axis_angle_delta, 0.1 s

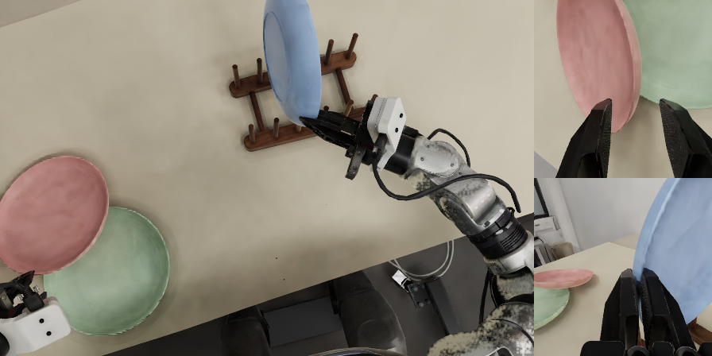R 336 -75 197, 61 79 4, 79 -60 -14, 4. L 233 332 98, 55 -24 -80, -83 -7 -55, 29. Camera 147 31 836, 20 -6 -98, -27 -96 0

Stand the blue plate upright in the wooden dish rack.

right position: -0.3 0.4 -1.3; rotation: -0.53 -0.55 0.64 1.5; gripper: 0.0
left position: 0.0 0.0 0.0; gripper: 2.8
